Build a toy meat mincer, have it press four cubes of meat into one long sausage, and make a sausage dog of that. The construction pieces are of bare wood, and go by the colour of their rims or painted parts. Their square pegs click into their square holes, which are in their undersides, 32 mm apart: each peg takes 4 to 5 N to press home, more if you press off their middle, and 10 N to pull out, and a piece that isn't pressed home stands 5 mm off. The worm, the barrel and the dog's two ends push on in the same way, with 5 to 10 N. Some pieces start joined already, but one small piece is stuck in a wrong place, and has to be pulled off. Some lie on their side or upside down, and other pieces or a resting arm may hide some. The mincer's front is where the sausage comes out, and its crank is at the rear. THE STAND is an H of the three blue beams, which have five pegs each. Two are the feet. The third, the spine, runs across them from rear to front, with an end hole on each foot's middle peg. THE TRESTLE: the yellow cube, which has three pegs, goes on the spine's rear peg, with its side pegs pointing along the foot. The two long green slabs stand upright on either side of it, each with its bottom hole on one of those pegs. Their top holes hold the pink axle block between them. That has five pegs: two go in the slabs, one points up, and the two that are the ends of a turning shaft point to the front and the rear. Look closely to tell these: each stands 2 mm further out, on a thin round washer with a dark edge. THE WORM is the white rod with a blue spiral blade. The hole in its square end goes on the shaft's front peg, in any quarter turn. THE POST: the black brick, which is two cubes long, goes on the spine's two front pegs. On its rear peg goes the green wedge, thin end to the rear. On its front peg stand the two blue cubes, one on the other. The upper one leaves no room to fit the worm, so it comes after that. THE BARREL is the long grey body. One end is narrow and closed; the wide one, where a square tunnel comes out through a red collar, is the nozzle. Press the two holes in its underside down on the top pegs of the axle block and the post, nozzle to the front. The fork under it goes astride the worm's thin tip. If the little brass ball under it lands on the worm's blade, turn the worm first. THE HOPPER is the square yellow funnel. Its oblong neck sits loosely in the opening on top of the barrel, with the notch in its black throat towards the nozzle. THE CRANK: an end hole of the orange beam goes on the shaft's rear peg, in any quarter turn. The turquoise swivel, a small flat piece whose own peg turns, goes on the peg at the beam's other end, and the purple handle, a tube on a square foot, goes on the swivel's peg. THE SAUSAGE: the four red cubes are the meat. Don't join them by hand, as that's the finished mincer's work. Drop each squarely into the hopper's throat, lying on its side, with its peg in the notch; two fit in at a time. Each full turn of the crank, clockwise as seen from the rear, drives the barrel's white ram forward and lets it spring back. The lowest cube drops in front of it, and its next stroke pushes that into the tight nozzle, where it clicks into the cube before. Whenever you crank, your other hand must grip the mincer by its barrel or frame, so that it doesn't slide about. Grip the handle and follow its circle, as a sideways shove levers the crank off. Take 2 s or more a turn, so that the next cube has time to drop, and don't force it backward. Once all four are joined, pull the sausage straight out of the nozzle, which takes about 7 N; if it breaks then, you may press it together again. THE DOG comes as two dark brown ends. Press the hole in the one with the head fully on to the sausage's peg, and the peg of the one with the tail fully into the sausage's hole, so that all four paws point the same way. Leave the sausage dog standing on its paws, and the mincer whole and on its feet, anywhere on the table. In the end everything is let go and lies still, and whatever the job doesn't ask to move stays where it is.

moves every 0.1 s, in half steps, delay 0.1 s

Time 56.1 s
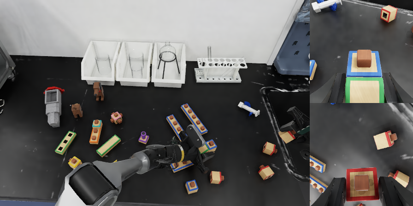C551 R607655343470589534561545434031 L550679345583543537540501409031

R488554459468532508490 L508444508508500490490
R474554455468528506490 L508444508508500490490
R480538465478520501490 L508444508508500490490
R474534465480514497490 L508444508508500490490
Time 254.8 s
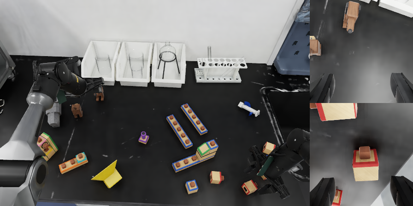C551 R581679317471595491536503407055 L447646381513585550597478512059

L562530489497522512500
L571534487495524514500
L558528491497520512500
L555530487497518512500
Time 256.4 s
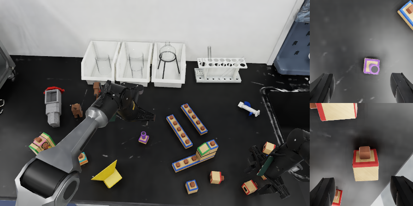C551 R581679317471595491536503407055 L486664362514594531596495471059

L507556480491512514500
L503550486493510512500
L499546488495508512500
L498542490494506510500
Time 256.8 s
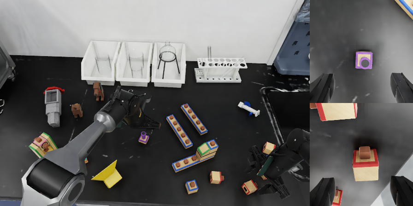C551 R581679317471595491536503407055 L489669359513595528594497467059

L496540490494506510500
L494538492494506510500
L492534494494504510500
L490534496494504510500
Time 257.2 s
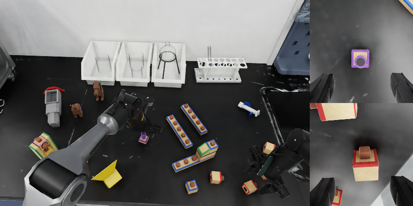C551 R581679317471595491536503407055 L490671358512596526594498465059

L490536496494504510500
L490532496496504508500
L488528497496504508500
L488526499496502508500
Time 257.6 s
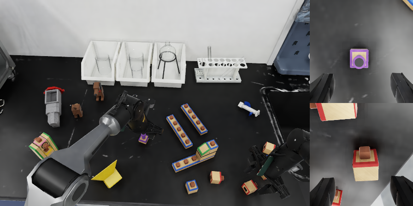C551 R581679317471595491536503407055 L491673358511596526594498465059

L488522499496502508500
L488522499496502508500
L488522499496502508500
L488520499496502508500
L488520499496502508500
L488516499496502506500
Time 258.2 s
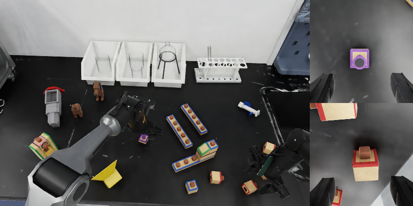C551 R581679317471595491536503407055 L490674358510596525593499464059

L490514498
L490512496
L490512498
L490512496
L490512496
L490512498
L490512498
L490512496
L490512498
L490512498
L492516498
L492520500
L492530502
L494538506
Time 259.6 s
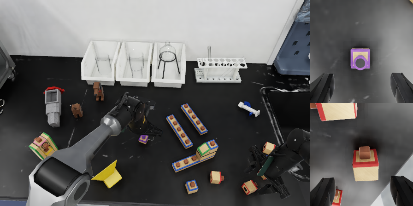C551 R581679317471595491536503407055 L490675358510596525593500464059

L496548510
L496554510
L494542504
L492540504
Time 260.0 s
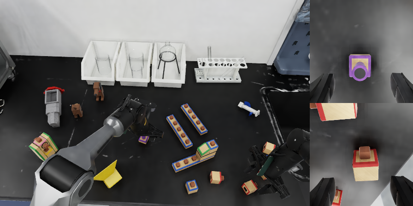C551 R581679317471595491536503407055 L491681360510596525593500464059

L492536504
L494538504
L492530502
L492526500
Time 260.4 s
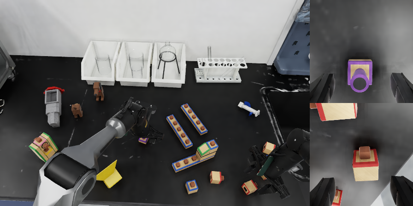C551 R581679317471595491536503407055 L492685361510596525593500464059

L492526502
L492526502
L492528502
L492524502
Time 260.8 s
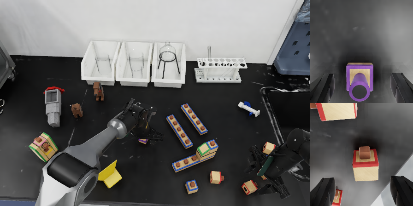C551 R581679317471595491536503407055 L492688361510596525593500464059

L492522502
L490516500
L490512498
L490510498
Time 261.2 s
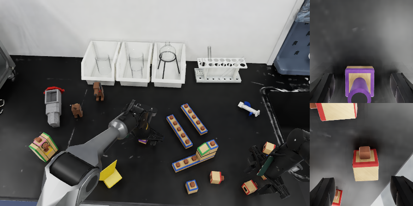C551 R581679317471595491536503407055 L492689362510596525593500464059

L490510498
L490510498
L490510496
L490510496
L490510498
L490510498
L490510496
L490510496
L490510498
L490510498
L490508496498502504460
L490510496498502504460
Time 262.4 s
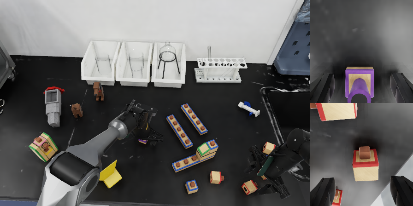C551 R581679317471595491536503407055 L492689362510596525593500464045

L490510496498502504460
L490510498498502504471
L490510498498502504471
L490508496498502504471
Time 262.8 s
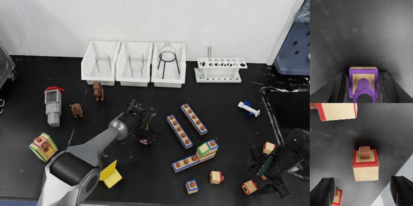C551 R581679317471595491536503407055 L492689362510596525593500464030

L490508496
L490510498
L490510496
L490508496
L490510496
L490510498
L490510496
L490508496
L490508498
L490508498
L490510496
L490510496
L490508496
L490508496
L490508498
L490508498
L490510496
L490504496
L488498497
L480478499498498502490
L472456499500494502490
L448434502504482500490
L424416508508470498490
L408424504508462498490
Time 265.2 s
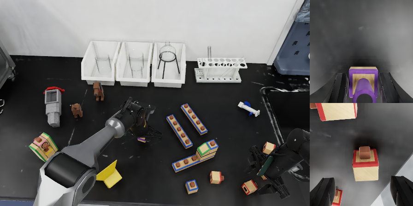C551 R581679317471595491536503407055 L488681362510596528596499471030

L402444495504462500490
L409464488500466500490
L411474482498466500490
L407480476498464502490
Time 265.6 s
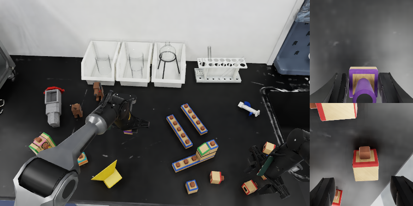C551 R581679317471595491536503407055 L475673362506595532599497490030

L411484474498466502490
L410488470498466502490
L410490466498464502490
L414494468498466502490
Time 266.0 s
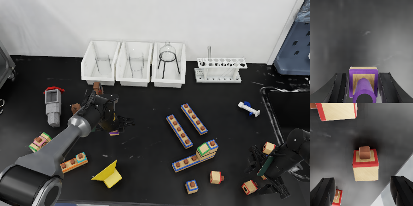C551 R581679317471595491536503407055 L462669357501595532599496510030

L414502464498466504490
L414510458496466504490
L418514456494468504490
L424522452492470504490
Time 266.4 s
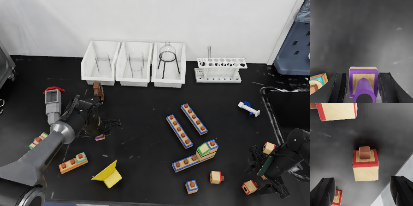C551 R581679317471595491536503407055 L450668351495595531596496528030

L434528453490474504490
L442532457490478504490
L450530462490482506490
L461524474492488506490
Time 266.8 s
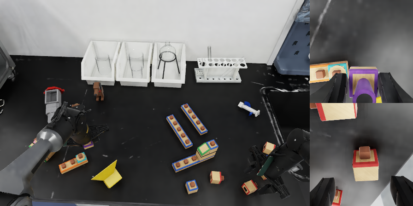C551 R581679317471595491536503407055 L443670344491596527591497541030

L469526477492490506490
L473530479492492504490
L473532481492492504490
L473530481492494506490
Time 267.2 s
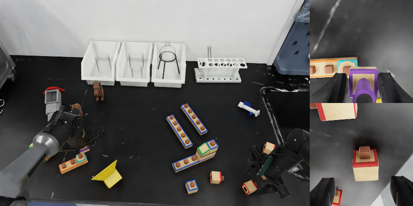C551 R581679317471595491536503407055 L440672342490596526589497545030

L475528483492494506490
L475528483492494506490
L477528485492496506490
L481528487492498504490
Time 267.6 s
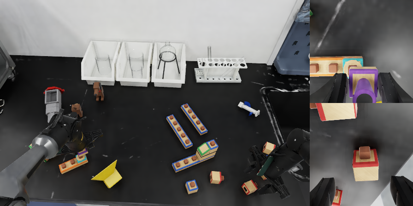C551 R581679317471595491536503407055 L439674341489596525588498547030

L483524489492498504490
L483522489492498504490
L485520489492498504490
L485520489492500506490
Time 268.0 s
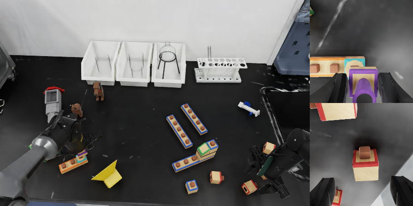C551 R581679317471595491536503407055 L438675340489596525588498548030

L485520489492500506490
L486520491492500504490
L484518491492498504490
L486518491492500504490
L486518491492500504490
L486518491492500504490
L488518491492500504490
L488518491492500504490
L488518491492500504490
L488518491492500504490
L486518491492500506490
L484518491492498506490
L484520493494496504490
L482524493494494504490
L484526495494496502490
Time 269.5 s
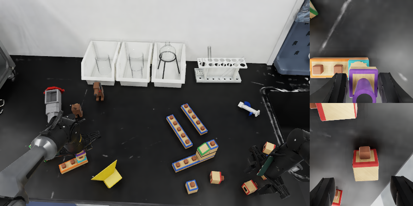C551 R581679317471595491536503407055 L437675340487596524587499549030

L486524497494496502490
L490520496
L492518494
L494516494
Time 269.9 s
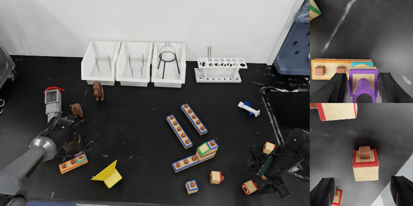C551 R581679317471595491536503407055 L436677340487596524587500550030

L494516494
L494516496
L494516496
L494516494
L494516494
L494516496
L494514496
L494514496
L494514496
L494514496
L494518496
L494518496
L496518496
L498520498
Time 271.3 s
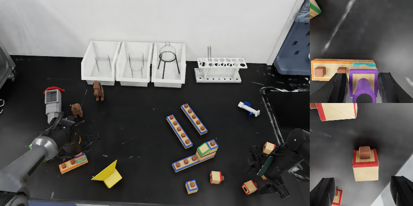C551 R581679317471595491536503407055 L435679340486596522587501550030

L498518496
L498516496
L498516494
L498516494
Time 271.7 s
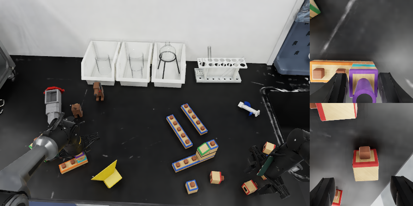C551 R581679317471595491536503407055 L435679340486596523586500550030

L498516492
L498516492
L498516490
L498516490
L498516490
L498516492
L498516490
L498516490
L498516490
L500516490
L498516490
L498516490492500502490
L496518490492500502490
L496518490492500500490
L497518488490500500490
L499520486490500502490
L499520484492500502490
L499520482490500500490
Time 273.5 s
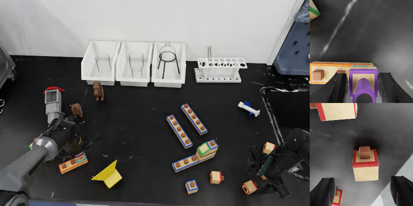C551 R581679317471595491536503407055 L435679341486596524586500551030

L499520480490500500490
L499522482490500502490
L497522484490500502490
L497522484490500500490
L497522484490500500490
L497522482490500502490
L499522482490502502490
L499522484490500500490
L497522484490500500490
L497522482490500502490
L497522482490502502490
L497522484490500500490
L497522484490500502490
L497522482490502502490
L497522482490500500490
L497522484490500500490
L497520486490502502490
L497520488490502502490
L498518490490502502490
L496516492490502502490
L498516490490502502490
L499516486490502502490
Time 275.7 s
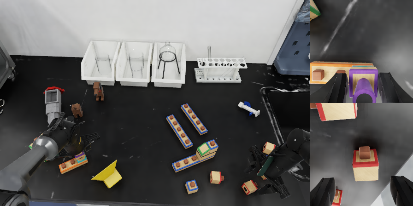C551 R581679317471595491536503407055 L435679341486596524586500551030

L503516482490502500490
L505516478490502500490
L507516484490500502490
L509518488490498502490
L506516492490500500490
L502516496490502500490
L498516496492504500490
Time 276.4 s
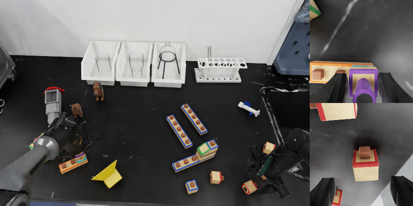C551 R581679317471595491536503407055 L435679341485596523586501551030

L494516496492504500490
L492516492492504500490
L491516488492502500490
L491518484492500500490
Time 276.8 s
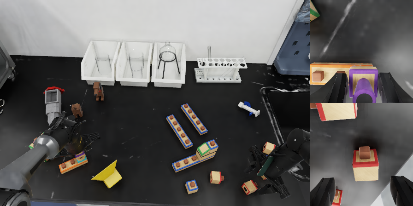C551 R581679317471595491536503407055 L435679341485596523587501549030

L493518480492498500490
L497518478492498500490
L501518476492496500490
L503518476492498500490
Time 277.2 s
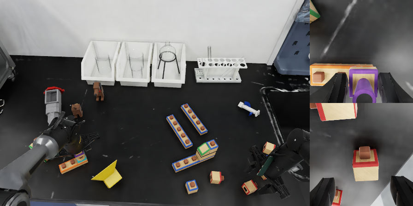C551 R581679317471595491536503407055 L435679341485596524587501550030

L507518478490500500490
L507518482490502500490
L507518484490504500490
L505518486490502500490
L504516490490502500490
L502516490490500500490
L498516490490500500490
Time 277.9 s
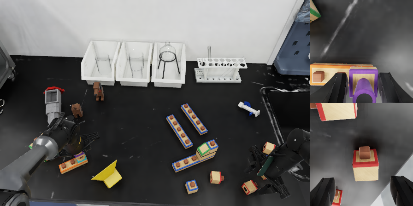C551 R581679317471595491536503407055 L435679341485596524586500551030

L497518488490500500490
L495516486490500500490
L497516484490502500490
L497518482490504500490
L499518480490504500490
L501518480490504500490
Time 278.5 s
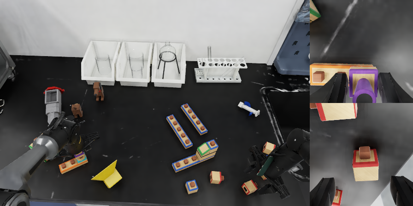C551 R581679317471595491536503407055 L435679341486596524587501550030

L503518480490500500490
L503518480490498500490
L501518482490498500490
L499520484490498500490
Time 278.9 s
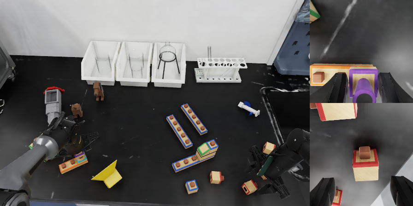C551 R581679317471595491536503407055 L435679341486596524587501550030

L499520484490498500490
L499518482490498500490
L499518482490498500490
L499520482490500500490
L499518484490500500490
L499518484490500500490
L499520482490500500490
L499520482490500500490
L499518484490500500490
L499518484490500500490
L499518482490500500490
L499518484490500500490
L499520484490500500490
L499518484490500500490
L497516486490500500490
L496514490490500500490
L496512492490500500490
L498512490490500500490
L499512488490500500490
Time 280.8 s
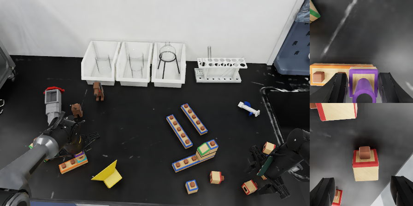C551 R581679317471595491536503407055 L435679341485596523587501550030

L503512484492500500490
L505514478492500500490
L507514478492498500490
L509514476492498500490
L509514482490498500490
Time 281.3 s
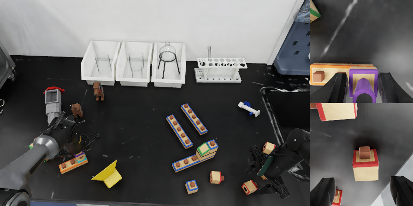C551 R581679317471595491536503407055 L435679341485596523586501551030

L509514488490498500490
L506514492490500500490
L502512496492502500490
L498512496492504500490
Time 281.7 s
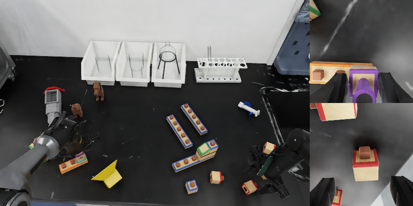C551 R581679317471595491536503407055 L435679341485596523586501551030

L492514494492506500490
L492514490492504500490
L491514486492502500490
L493514482492498500490
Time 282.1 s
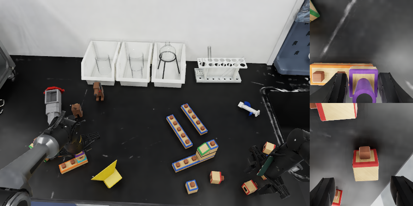C551 R581679317471595491536503407055 L435679341485596523587502549030

L495514478492496500490
L499514478492496500490
L501514476492496500490
L505514478492500500490
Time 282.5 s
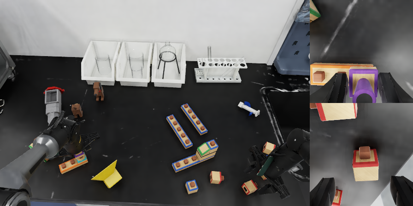C551 R581679317471595491536503407055 L435679341485596523586501551030

L507514480492502500490
L507514482492504500490
L507514486490504500490
L505514488490504500490
L504514490492502500490
L502514490492500500490
L498514490492498500490
L495514488492500500490
L495514486492500500490
L497514484490502500490
L497514482490504500490
L499514482492504500490
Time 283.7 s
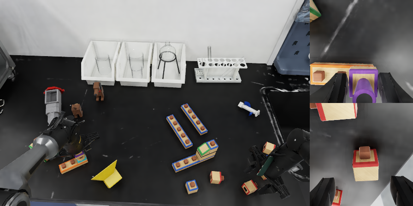C551 R581679317471595491536503407055 L435679341486596523586501550030

L501514480492504500490
L503514480492500500490
L505514482490500500490
L501514482490498500490
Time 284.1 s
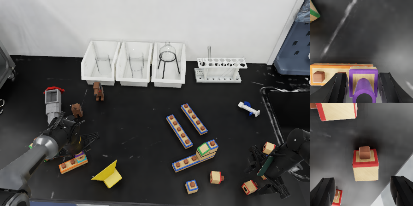C551 R581679317471595491536503407055 L435679341486596524587501550030

L499516484490498500490
L499516484490498500490
L499516484490498500490
L499516484490498500490
L499516484490498500490
L499516484490498500490
L501514486492500500490
L499512488492500500490
L499512488492500500490
L499512488494500500490
L499512488494500500490
L501512488494500500490
L499512488494500500490
L499512488494500500490
L501512488494500500490
L501512488494500500490
L499512488494500500490
L499510488494500500490
L501506488494500500490
L499500488494500500490
L500494490494500500490
L498490494
L494486500
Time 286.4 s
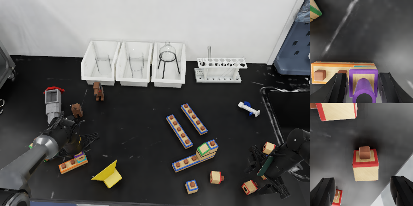C551 R581679317471595491536503407055 L434679340485597521586502551030

L494486506
L494486508502502502490
L496486508
L496486508
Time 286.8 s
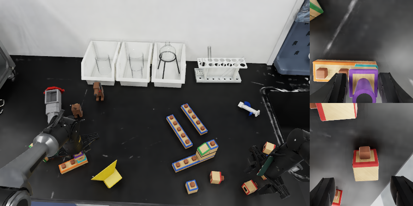C551 R581679317471595491536503407055 L434679340485597519586503550030

L496486508
L496486508
L496486508
L496486508
L498488508
L500488508
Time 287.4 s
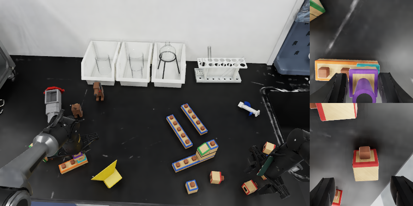C551 R581679317471595491536503407055 L434679339485597518586504550030

L500488510
L500490510
L500490510
L500490508
L500490508
L500490508
L500490508
L500490508
L500490508
L500492508
L500494506
